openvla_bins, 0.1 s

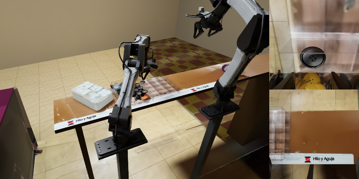R 378 -304 931, -21 49 85, 92 -20 34, 98. L 50 -85 1093, 0 82 57, 40 53 -75, 41. Camera 578, 0 -84 -55

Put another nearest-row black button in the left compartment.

128 128 128 128 128 128 255 128 133 117 126 128 128 109
